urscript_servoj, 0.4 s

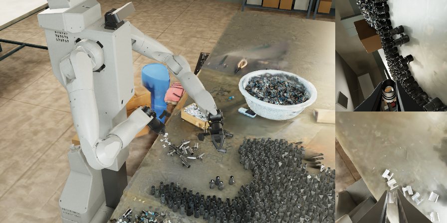R joints -36 -37 91 120 -70 -42 -42, 304 84 39, 30 44 -85, 83 -56 0, 14. L joints 45 34 -71 -75 -61 -26 -9, 659 -31 112, 33 -88 -33, 15 39 -91, 19. Camera 899 -1446 1310, -29 77 -56, 94 35 0
servoj([-0.6315, -0.6535, 1.5862, 2.0898, -1.2270, -0.7370, -0.7322]) # right
rq_move(214) # right
servoj([0.7848, 0.5972, -1.2426, -1.3155, -1.0672, -0.4605, -0.1557]) # left
rq_move(201) # left

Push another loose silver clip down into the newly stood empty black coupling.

servoj([-0.6524, -0.6567, 1.6077, 2.0966, -1.2400, -0.7226, -0.7418]) # right
rq_move(225) # right
servoj([0.7213, 0.5658, -1.1914, -1.3222, -0.9190, -0.4093, -0.1206]) # left
rq_move(212) # left
